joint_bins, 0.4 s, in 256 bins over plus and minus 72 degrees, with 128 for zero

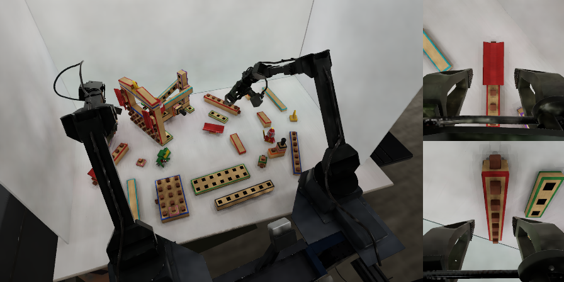R joints -1 43 -8 32 31 122, 587 -228 67, 43 27 -86, -53 85 0, 51. L joints 0 41 -20 19 89 40, 453 366 147, -33 33 -89, 70 72 1, 56. Camera -220 190 828, 60 -24 -76, -38 -92 -1

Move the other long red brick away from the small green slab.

130 138 119 127 126 130 192 128 128 128 128 128 128 210
